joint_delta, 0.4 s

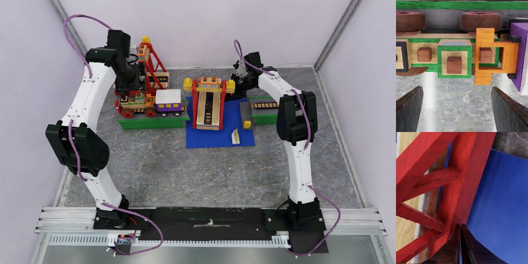R joints 12 140 116 -36 -31 19, 514 -90 51, 31 60 -74, 14 -80 -59, 0. L joints -6 107 110 -64 -3 -8, 426 263 215, 49 1 -87, 3 -100 1, 55. Camera -110 4 850, 49 3 -87, 1 -100 -3

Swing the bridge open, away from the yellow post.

R502502505497498501500 L500500500500500500501
